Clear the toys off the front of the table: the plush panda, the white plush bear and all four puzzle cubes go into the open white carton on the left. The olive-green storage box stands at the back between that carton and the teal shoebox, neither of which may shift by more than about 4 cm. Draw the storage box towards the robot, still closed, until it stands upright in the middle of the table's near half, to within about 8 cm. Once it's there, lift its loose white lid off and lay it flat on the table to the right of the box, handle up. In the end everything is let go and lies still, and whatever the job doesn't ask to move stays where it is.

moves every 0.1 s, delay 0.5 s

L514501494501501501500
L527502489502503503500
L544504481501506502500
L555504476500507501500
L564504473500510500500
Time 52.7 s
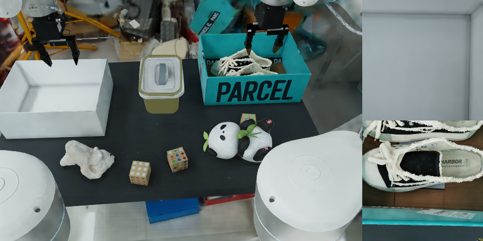C550 R567656458500600502599499510085e623583346 L395660446503600499600497507085e352585329

L571504470500512500500
L574505469500513500500
L575505468500514500500
L574505468500514500500
L574505469500515500500
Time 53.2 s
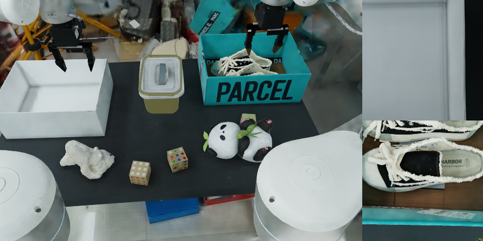C550 R567656458500600502599499510085e623583346 L412662439500600500600500501085e352584330

L574505469500515500500
L574505469500515500500
L573505468500516500500
L573505468500516500500
L573505469500515500500
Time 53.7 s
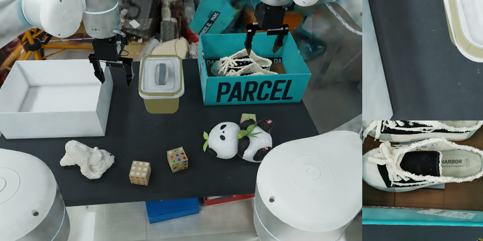C550 R567656458500600502599499510085e623583346 L446664425501600500598499481085e357585339

L573505469500514500500
L574505469500514500500
L574504468500514500500
L574504469501513500500
L573504470501511500500
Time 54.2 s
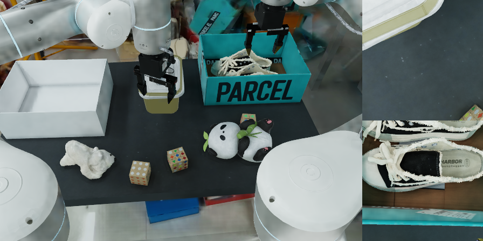C550 R567656458500600502599499510085e623583346 L481667411501600499591499458085e370585355

L566504472500509500500
L560503475500508499500
L549502481500506499500
L541502484500504500500
L523501492
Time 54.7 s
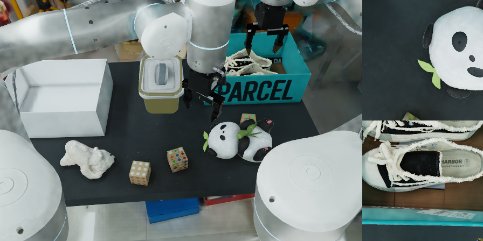C550 R567656458500600502599499510085e623583346 L516669396500600500580500440085e393587374

L510500497
L501500502
hold
hold
hold
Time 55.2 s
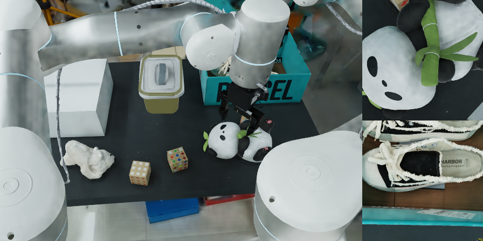C550 R567656458500600502599499510085e623583346 L540671386500600500573500432085e414591383

hold
L505508505500500500460
L510516511500500500460
L511524512499500500464
L510526512499500501483
L505527508500500501494
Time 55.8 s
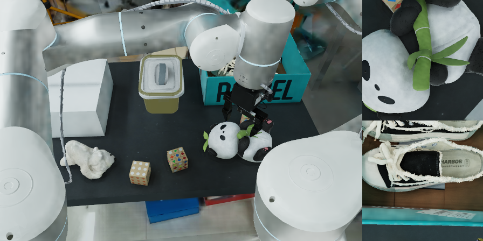C550 R567656458500600502599499510085e623583346 L541671386500600500573500432085e417592384

L504526504
L499525500
L498524499
L498518499
L498514500
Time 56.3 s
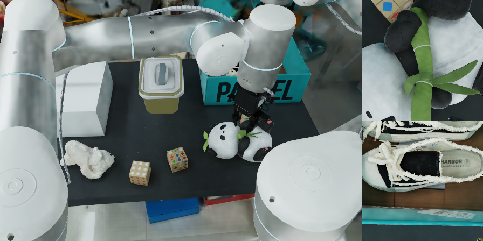C550 R567656458500600502599499510085e623583346 L546679391501600500573499432037e421593385

L500508500
L499504500
hold
hold
hold
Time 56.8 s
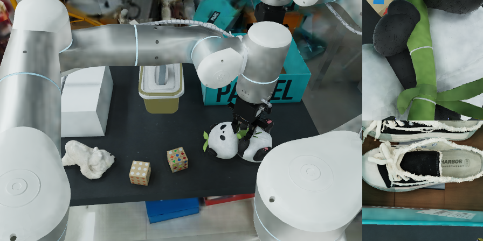C550 R567656458500600502599499510085e623583346 L546689391501600500573500432036e424593385

L500500500499500500463
L500500500499500500463
L500500500500500500477
L500500499500500500482
L500500499500500500482
L500500499500500500483
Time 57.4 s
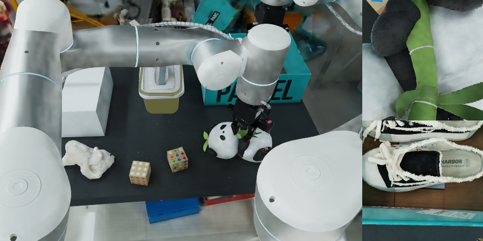C550 R567656458500600502599499510085e623583346 L546691391501600500573500432029e424593386

L500488499
L499476500
L497453503500503499490
L493437505500506498490
L482430509501507497490
L470432512501507497490
L456443516501508498490
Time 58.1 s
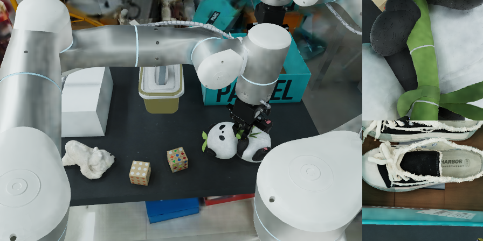C550 R567656458500600502599499510085e623583346 L545689391499600499573500432017e423593385

L447452519501508498490
L438463520500508499490
L434470521500509499490
L431478522501509499490
L429483521501509499490
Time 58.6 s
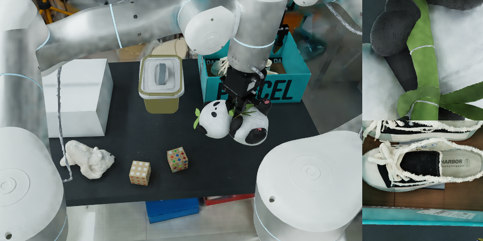C550 R567656458500600502599499510085e623583346 L534662394499600499563500422017e411591382

L428488520500509499490
L427492521500510499490
L426495521500510500490
L426496520500509500490
L427495520500510500490
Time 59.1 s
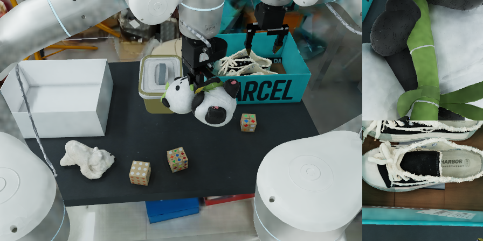C550 R567656458500600502599499510085e623583346 L503647403500600499546500411017e386589370

L426495520500510500490
L426495521501510499490
L426495522501510499490
L425495521500509500490
L426494521500509500490
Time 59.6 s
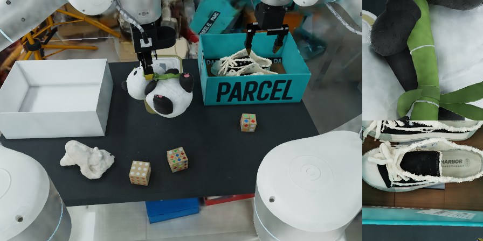C550 R567656458500600502599499510085e623583346 L468644412500600499523499403017e364591350

L426493522500509499490
L426494522500509499490
L426494522500508499490
L426495521500508499490
L425497521500508499490
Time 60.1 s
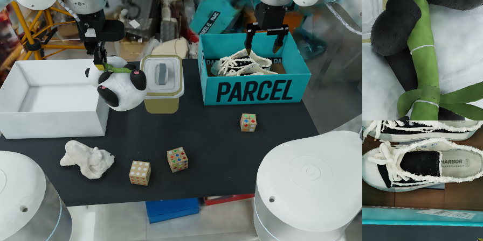C550 R567656458500600502599499510085e623583346 L433643422499600499497499400017e352593332

L425498520500507499490
L426503520500507500490
L426507521500507500490
L428515519500506499490
L429521519500505499490
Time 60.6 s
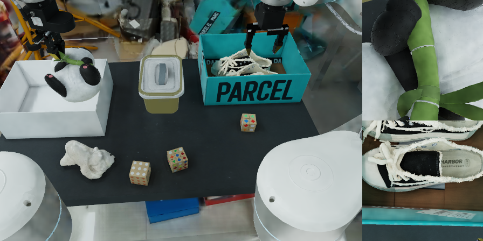C550 R567656458500600502599499510085e623583346 L398641432500600499474499403017e347593322

L439536515500504499490
L450547513499504499490
L471561506499503499490
L486568503499501499490
L497567498
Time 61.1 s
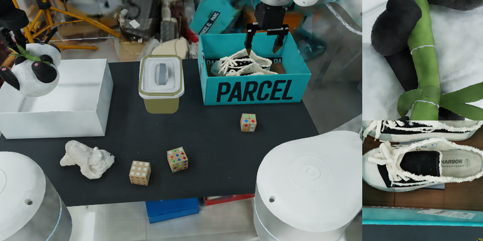C550 R567656458500600502599499510085e623583346 L363644442499600500456500410017e346594319

L499561498
L501545499
L501533498
L501519500
L501513500
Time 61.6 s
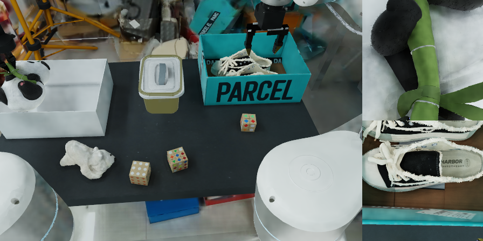C550 R567656458500600502599499510085e623583346 L345671446500600500450500413017e346605320

L500506501
L500502501
hold
hold
hold
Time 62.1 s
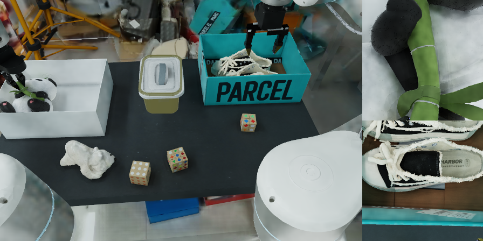C550 R567656458500600502599499510085e623583346 L345689446500600499450499413017e346614319

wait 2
R503505490499498500500 L500499500500500500518
R506509479498497501500 L500499500500500500518
R512519460498493501500 L500488500500500500514
R516525445499489500500 L500478500
R518530435499485500500 L506460496501495501500
R518531431499483500500 L513450491501490501500
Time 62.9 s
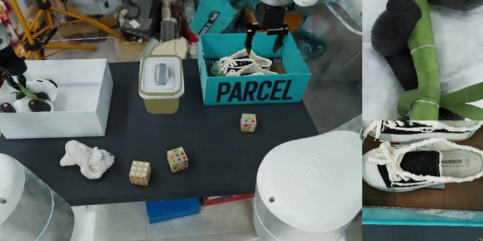C550 R567656458501600502599499511085e624583344 L345690446500600499450499413018e346614319

R518532430500482500500 L530453480501487501500
R518531430500481500500 L543463470500484500500
R517531429499481500500 L554480460500482500500
R517531430499481500500 L557490457500480501500
R516531430499482500500 L560500453499479501500
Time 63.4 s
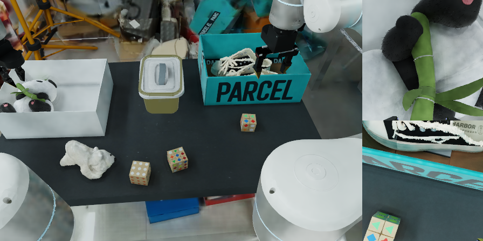C550 R574666436500600500595500530085e633588326 L347680445500600499456499410033e345610318

R516531429499484500500 L561505453500477501500
R514529435499488501500 L561511452499476501500
R512526440499491501500 L561514453499476500500
R509520455499494501500 L561517453499475500500
R506515466499497501500 L561518453500474500500
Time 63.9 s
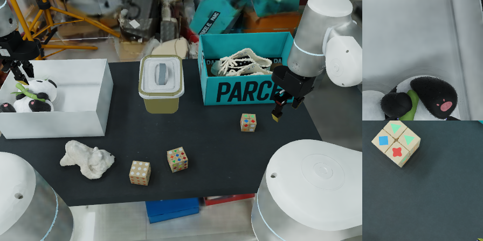C550 R584680404500600501578499563085e639594293 L369667430501600500495500400033e342604307

R503507482e493492484 L561518453500475500500
R500503492e497488496 L560518452499475500500
R499501497 L560518453499476500500
R499502499 L560519453499476500500
R499500500 L561519453499478500500
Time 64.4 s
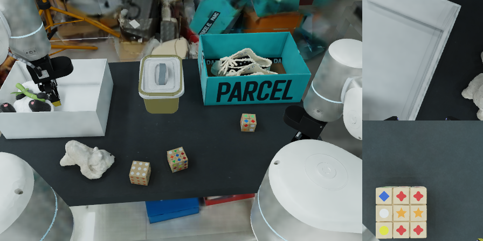C550 R591692378500600500563500577085e635597264 L398672409500600500547500412033e341606298

Re500489504 L561519452499480500500
Re500487504 L561519452499482500500
R501502498 L561520452499484500500
L555519457499487500500
L549519461499491500500
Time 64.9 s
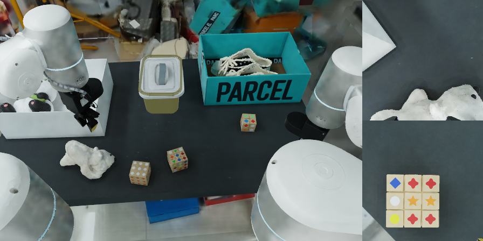C550 R591694375499600500563500578085e634594260 L427680388500600500586500449033e341611298

Re499487504 L534516472500495500500
Re499485505 L523514478499499500500
L511509488
L504504494
L501501498
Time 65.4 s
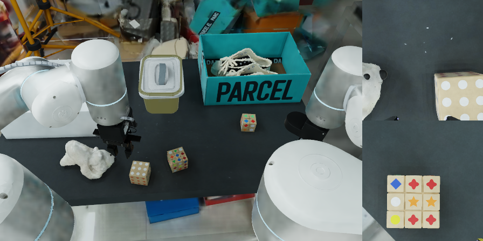C550 R591694375499600500563501578085e634591261 L454689369500600500599500484033e344617309

L500501498
L500501498
L500501498
hold
hold
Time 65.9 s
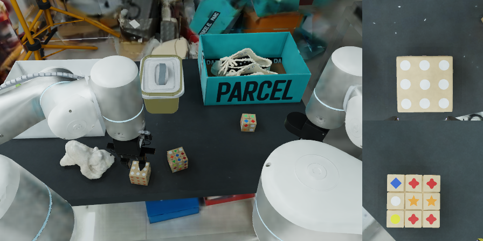C550 R591694374499600500563501578085e634589262 L462693363500600500599500487033e346621317

hold
R494506505500500499494 L501507507500500500540
R487513510500500500494 L501514514500500500540
R482519511 L501520516500499500534
R483521510500500500500 L501522515500499500515
R488522507e507509522 L500523508499500500505
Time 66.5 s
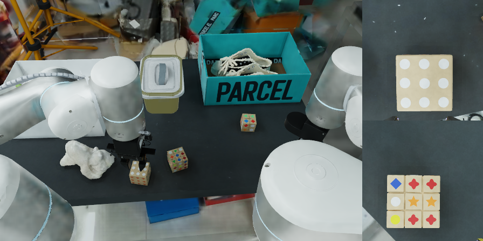C550 R591694375499600500563500578085e634588263 L462693363500600500599500487033e346621317

R492523504e505510516 L499523504
R498524500 L499523500
R499523499 L499522499
R500517499 L499517498
R500513499 L499513499
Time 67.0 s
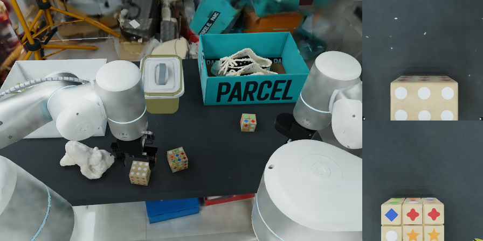C550 R586700379500600501564500577079e637593271 L463701369501600501599500487080e347624319

R499507500 L500506500
R499503500 L500502500
hold
hold
hold
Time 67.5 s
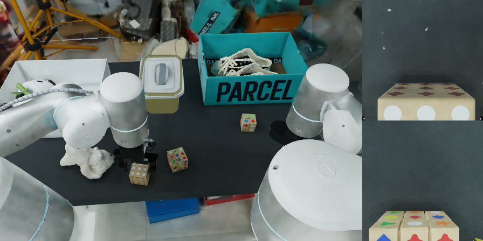C550 R585710380500600500564500577079e638597275 L463710369501600501599500487080e348627319

R500501500500500500460 L499501500500500500460
R500501500500500500460 L499500500500500500460
R500500500500500500460 L500500500500499500460
R500500500500500500460 L500500500500499500460
R500500500500500500460 L500500500500500500460
R500500500500500500460 L500500500500500500460
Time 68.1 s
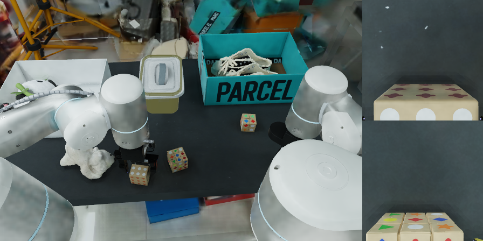C550 R584711380500600500564500577073e638598276 L463711369500600500599500487073e348628319

R499491500 L499489501
R498483501 L499477501
R484475507500499500490 L494455508
R469473511500497500490 L488441513501499500490
R449473518501493500490 L475438527503497500490
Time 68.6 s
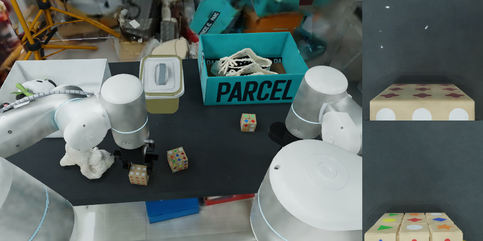C550 R584711380500600500564500577054e638598276 L463711369501600500599499488056e348627319

R438474522501492500490 L465441535503497500490
R432475523501490500490 L455451541502495500490
R432475524501490500490 L449458546503494500490
R433476524501489500490 L444466548502494500490
R433476524501489500490 L443471548501494500490
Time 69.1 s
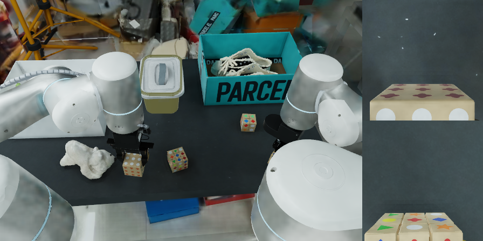C550 R577703382500600499563501577054e639594282 L459694371500600498599499488056e346620318

R434476524501489500490 L441476548501493500490
R434476525501489500490 L440478548501493500490
R434476525500490500490 L440481547500493500490
R434476525500490500490 L440482548500494500490
R434476526501490500490 L442495546501494500490
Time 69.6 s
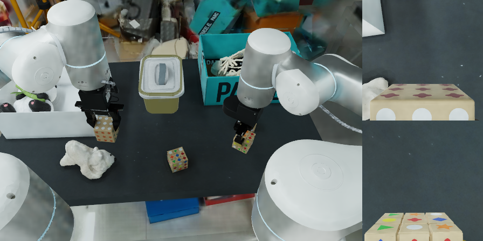C550 R545692392500600499552501585054e637592313 L437674389501600499600499492056e343610309

R434476525501490500490 L445506545501494500490
R433476524501491500490 L457529534499496500490
R433476524501493500490 L468546525499496499490
R439478522500494500490 L483564511499497499490
R445480520500495501490 L492572503
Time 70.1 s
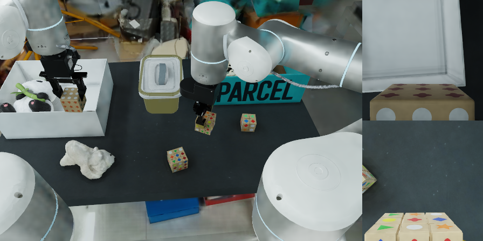C550 R513681403500600499537501593054e623590347 L408665411500600500600500499056e342605307

R458485516500497501490 L500570497
R468488512500498500490 L501564495
R483494507 L502547497
R493497502 L501534497
R500499500 L501520500
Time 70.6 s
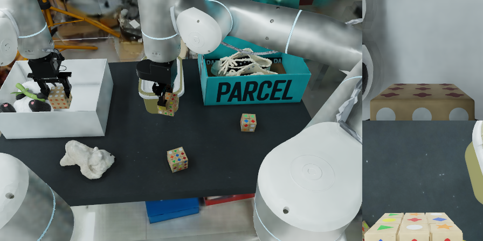C550 R483670413500600500524500597054e601587371 L391683425500600502600499505056e343612309

L501514499
L501507500
L501502500
hold
hold
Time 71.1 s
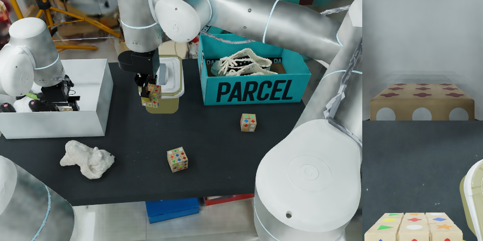C550 R472667417500600500522500598054e591587378 L391708424501600501600499505056e344624308

hold
L500499501500500500515
L500499501500500500515
L500489501500500500513
L500479500
L500459502
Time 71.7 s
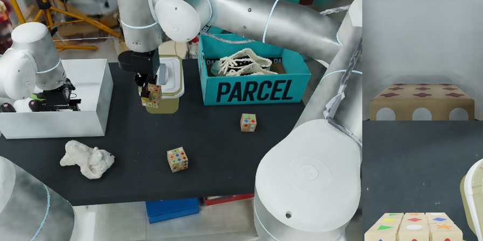C550 R472667417500600500522500598054e591587378 L391710424501600500600499505056e345625308

L500445501
L502435499501506501500
L505434495501511501500
L514448485502514501500
L520463476502514500500
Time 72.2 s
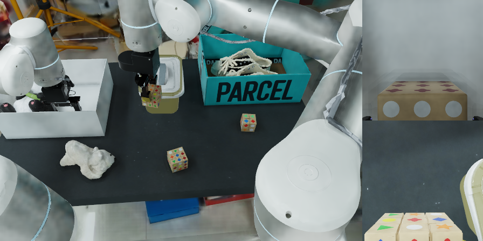C550 R472667417500600500522500598054e591587378 L391705424501600499600499505070e344622309

R489499504 L531482460500518500500
R479497507500498500490 L537492452500522501500
R457494513500496500490 L542497444500524501500
R442492518500495501490 L543498441500525500500
R431490522501494501490 L543499441500524500500
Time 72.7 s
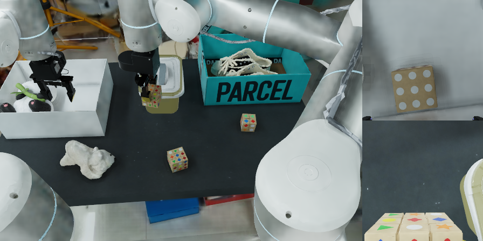C550 R472667417500600500522500598054e590587379 L395678420501600500599499489070e342608306

R429490524501493500490 L543499442500522501500
R426492524500493501490 L539498448500518501500
R425494524500493502490 L534498454500515500500
R430507524500493501490 L525499466500510500500
R432517521499494501490 L518499475500506500500
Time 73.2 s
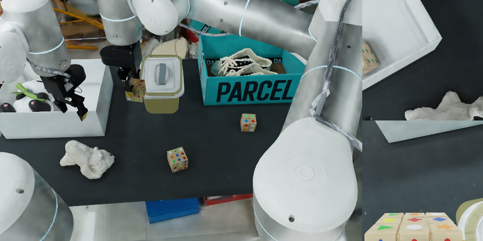C550 R456664422500600500516500599054e575587386 L414674397501600500587499451070e341605295

R447538516499495500490 L509499487
R459551512500496500490 L503500495
R482566507500497499490
R494574502
R505572502
